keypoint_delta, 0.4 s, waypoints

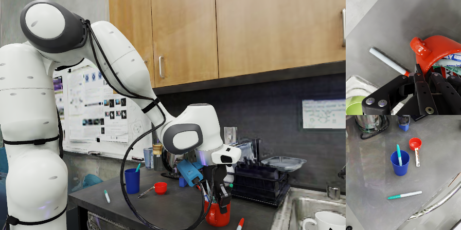R 143 309 614, 18 97 13, -19 -10 98, 9. Camera 372, 0 1 100, 100 5 0

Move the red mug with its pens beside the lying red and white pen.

R499502500504502481497499518
